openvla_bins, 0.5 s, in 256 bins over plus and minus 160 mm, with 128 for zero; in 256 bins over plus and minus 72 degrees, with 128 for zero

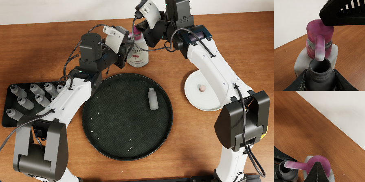R 7 -215 774, -69 -26 67, 58 -76 29, 0. L -31 -167 809, 61 -53 59, 78 55 -30, 30. Camera 891, -2 -37 -93

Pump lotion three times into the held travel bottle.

125 113 93 133 125 128 1 121 135 125 128 128 128 0
